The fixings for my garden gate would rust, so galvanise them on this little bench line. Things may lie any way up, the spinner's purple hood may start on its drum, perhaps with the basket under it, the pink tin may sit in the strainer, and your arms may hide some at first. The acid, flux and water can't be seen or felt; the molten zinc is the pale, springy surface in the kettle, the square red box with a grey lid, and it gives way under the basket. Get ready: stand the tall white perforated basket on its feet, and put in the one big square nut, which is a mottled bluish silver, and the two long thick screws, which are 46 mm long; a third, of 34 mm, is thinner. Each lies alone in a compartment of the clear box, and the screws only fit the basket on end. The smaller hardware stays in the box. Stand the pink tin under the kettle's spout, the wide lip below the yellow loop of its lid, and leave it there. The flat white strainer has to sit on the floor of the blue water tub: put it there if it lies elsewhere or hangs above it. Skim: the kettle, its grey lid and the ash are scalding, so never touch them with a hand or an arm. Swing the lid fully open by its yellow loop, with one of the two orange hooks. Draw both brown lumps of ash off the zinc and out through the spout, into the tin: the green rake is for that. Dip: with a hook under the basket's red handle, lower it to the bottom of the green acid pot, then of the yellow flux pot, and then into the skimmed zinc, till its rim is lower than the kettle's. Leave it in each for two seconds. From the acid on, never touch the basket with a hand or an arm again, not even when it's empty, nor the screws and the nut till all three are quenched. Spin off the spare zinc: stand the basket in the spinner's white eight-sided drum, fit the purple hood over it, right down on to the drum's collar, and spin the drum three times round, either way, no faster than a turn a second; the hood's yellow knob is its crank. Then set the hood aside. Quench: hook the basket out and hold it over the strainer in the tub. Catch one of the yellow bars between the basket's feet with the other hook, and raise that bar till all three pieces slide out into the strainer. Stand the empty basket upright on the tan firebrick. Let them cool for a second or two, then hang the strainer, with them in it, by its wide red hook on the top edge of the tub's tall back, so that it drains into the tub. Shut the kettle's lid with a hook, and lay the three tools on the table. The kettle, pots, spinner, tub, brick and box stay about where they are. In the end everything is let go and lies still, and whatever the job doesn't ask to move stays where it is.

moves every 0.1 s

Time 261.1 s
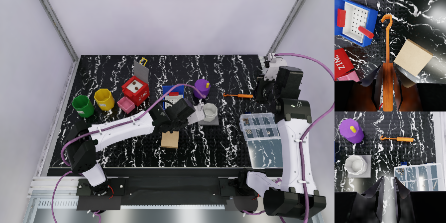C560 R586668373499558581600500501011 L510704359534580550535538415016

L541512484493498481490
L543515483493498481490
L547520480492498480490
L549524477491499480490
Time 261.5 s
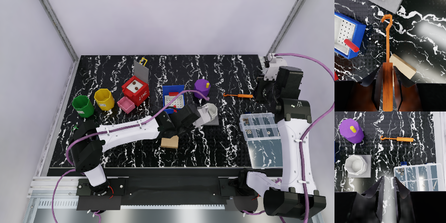C560 R586668373499558581600500501011 L519709355542576549543531415016

L551523478491499479490
L550519481491499479490
L551519482492499479490
L551520482492500480490
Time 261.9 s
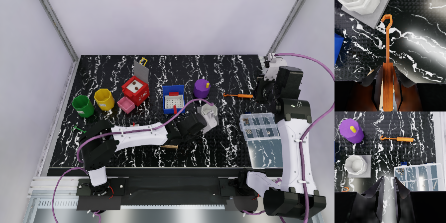C560 R586668373499558581600500501011 L531717351551573546548521415016

L546518483492500482490
L547515486493501483490
L545509490494502484490
L543503493495502485490
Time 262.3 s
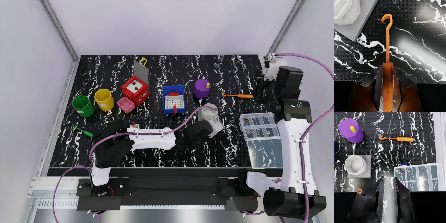C560 R586668373499558581600500501011 L539724349556570544550513415016

L539501493496502487490
L536495494496502487490
L533493494497502488490
L529493494496503490490
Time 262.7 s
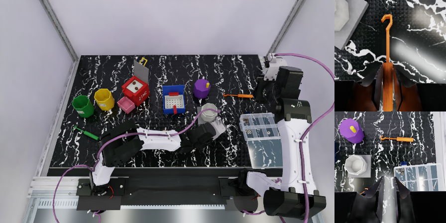C560 R586668373499558581600500501011 L545730348558569543551510415016

L526493494496503491490
L525493493496503491490
L522491493497503491490
L517491493497503492490
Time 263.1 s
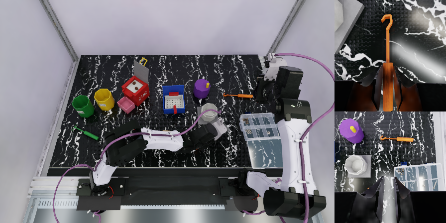C560 R586668373499558581600500501011 L547732348559569542552508415016

L514491492497503494490
L511492492497503494490
L511492493497503494490
L511492493498503494490
L511492493498503494490
L511492493498502495490
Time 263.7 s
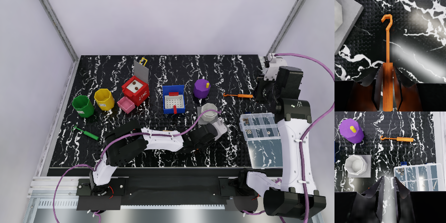C560 R586668373499558581600500501011 L548732348559569542552507415016

L510492492497503495490
L510493492497503495490
L510493493498502495490
L508493495498502496490
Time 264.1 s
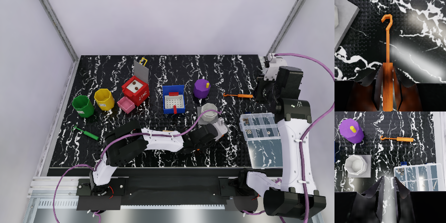C560 R586668373499558581600500501011 L549732347561568540551505414016

L506494497499501497490
L503495500
L502495502
L501496502
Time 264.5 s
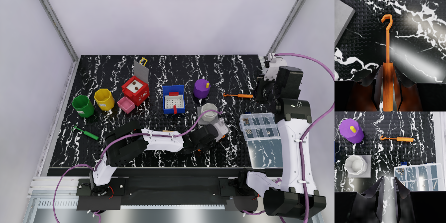C560 R586668373499558581600500501011 L550731346563568538550503413016

L501496502
L501496502
L501496502
L501496502
L501496502
L500497502
L500498501
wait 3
L498506500
L497512500498500500490
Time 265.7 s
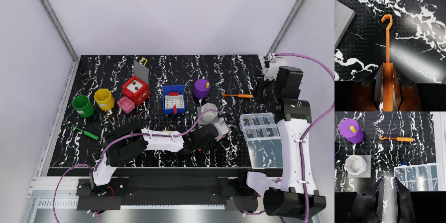C560 R586668373499558581600500501011 L551730346564567538550503413016

L496517500
L495520499497500501490
L493525497497500503490
L490530497497500504490
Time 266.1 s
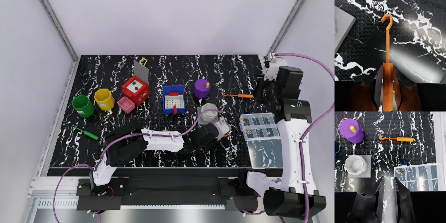C560 R586668373499558581600500501011 L553729346566564539550501413016

L489533497497500505490
L490530497498500505490
L492525498498500505490
L492523498498500505523
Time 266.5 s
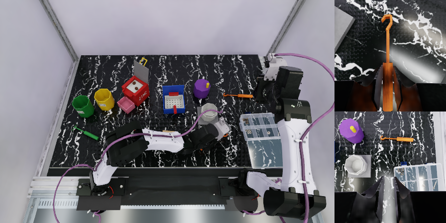C560 R586668373499558581600500501011 L553730346566564539550501413016

L492523498498500505523
L492523498499500505521
L492523498498500505500
L492523498498500505500
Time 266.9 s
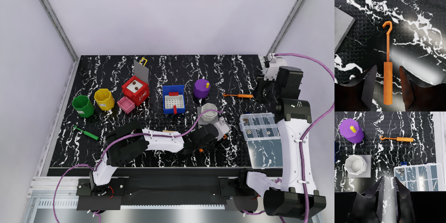C560 R586668373499558581600500501011 L553730346567564539550501413038

L491523497498500505500
L491522498498500505500
L492518498499500505500
L493512498499500503500
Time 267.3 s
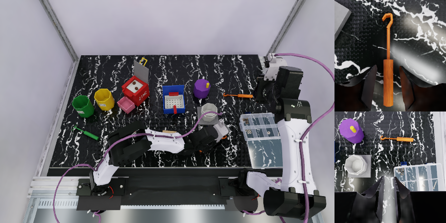C560 R586668373499558581600500501011 L552735346564566538550502413038

L496505499
L497501500
hold
hold
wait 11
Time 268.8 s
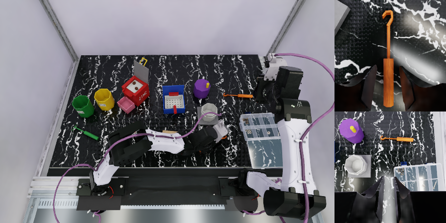C560 R586668373499558581600500501011 L551735346564567538550502413038

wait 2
L494494497500500502500
L490488496
L487482492499500503500
L488475491500500502500
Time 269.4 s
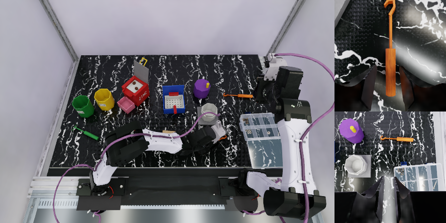C560 R586668373499558581600500501011 L547735344561571537549502413038

L492462492501499499500
L495452494502498496500
L486453495503491494500
L476459499504484493500
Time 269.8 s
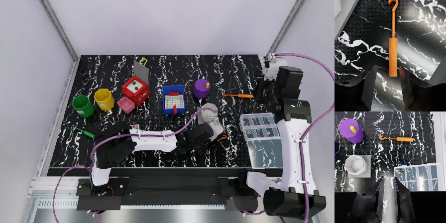C560 R586668373499558581600500501011 L541725343559571538552502415038

L465472499505479494500
L461481499505477494500
L470485500505479494500
L470487501505479494500
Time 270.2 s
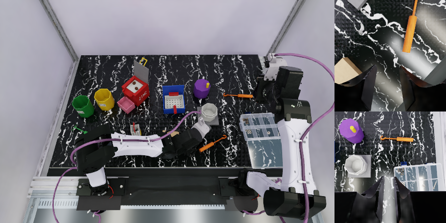C560 R586668373499558581600500501011 L527723341551570550567504425038

L471486502505479494500
L469488501505480494500
L465488500505479495500
L464489500506479495500
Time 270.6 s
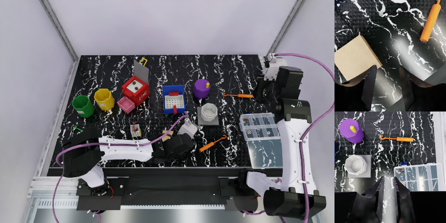C560 R586668373499558581600500501011 L515723340542569559578505438038

L464491500506479496500
L461492500506479497500
L460493501506478498500
L462493501506479498500
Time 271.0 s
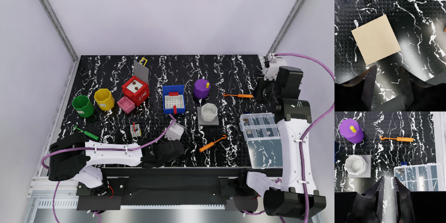C560 R586668373499558581600500501011 L501723339531568567588507453038

L460493502506479498500
L458493502506478498500
L462493502506480498500
L461493502507479498500
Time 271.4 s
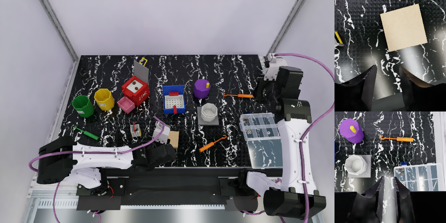C560 R586668373499558581600500501011 L489723338518567572595507469038

L459494502507479499500
L464495503506481499500
L461494504506480499500
L458494506507478499500
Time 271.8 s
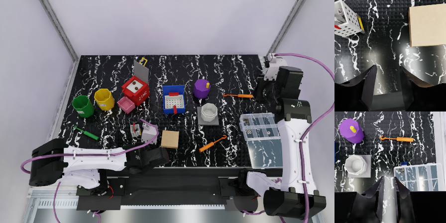C560 R586668373499558581600500501011 L477723337506566575599507486038

L464494506507481500500
L461494507507480500500
L458494509507478501500
L466494509507482501500
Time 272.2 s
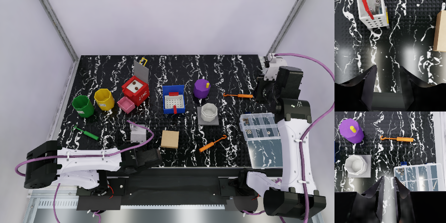C560 R586668373499558581600500501011 L466723337493566575600506504038

L464493511508481501500
L463492512509480501500
L457492515509477501500
L455492517510477501500
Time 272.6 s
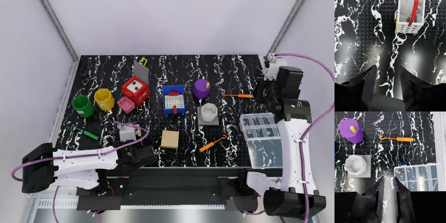C560 R586668373499558581600500501011 L455724338478564573597505524038

L455492518509477503500
L455492518509477504500
L457491520509477504500
L458492521509478504500
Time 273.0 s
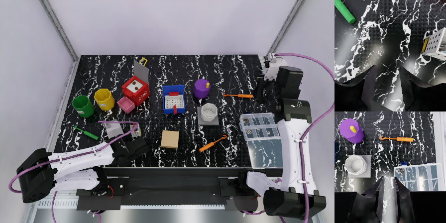C560 R586668373499558581600500501011 L441724342460562567587504548038

L460491523510478503500
L462490526510478503500
L463490528510479503500
L463491529509479504500
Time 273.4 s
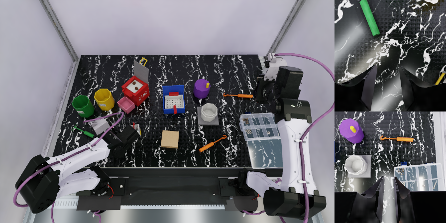C560 R586668373499558581600500501011 L428724347444561556571500571038

L464490530509479505500
L468488530508481505500
L476486528508486505500
L480484526507489505500
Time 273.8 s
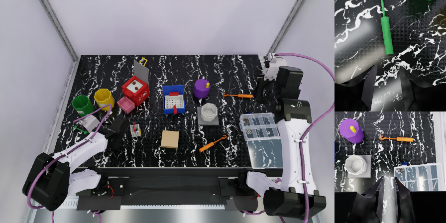C560 R586668373499558581600500501011 L417726350432560543554500584038

L484482525507491505500
L484483523505492506500
L486484520505493506500
L488485519504494506500
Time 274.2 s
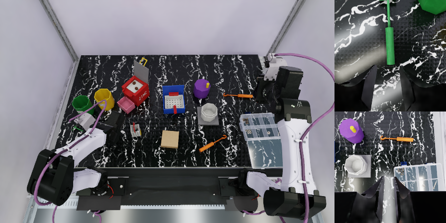C560 R586668373499558581600500501011 L413725352428559537546500589038

L489485518505495506500
L491484518505496506500
L493486515504498506500
L495487512503499506500
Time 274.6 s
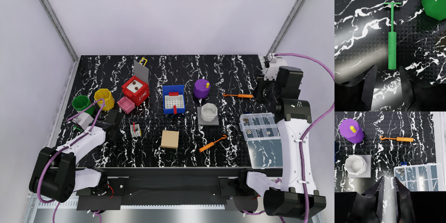C560 R586668373499558581600500501011 L411726352427559534542500591038

L496489510503500507500
L497488511503500506500
L496488511503500506500
L497488511503500506500
L497488511503500506500
L497489511503500506500
L497488511503500506500
L497489511503500506500
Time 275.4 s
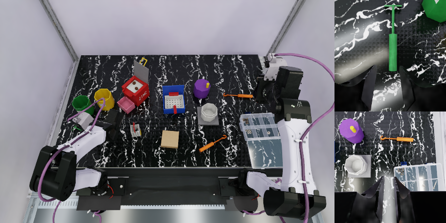C560 R586668373499558581600500501011 L410725353425557533542502591038

L499490510503500504500
L499493507502500503500
L500497503
hold
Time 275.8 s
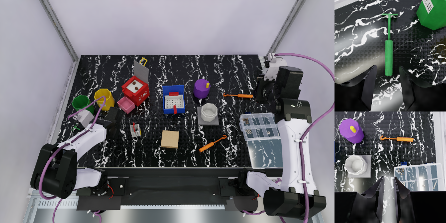C560 R586668373499558581600500501011 L409723355423553534541501591038

hold
hold
L502501499
hold
hold
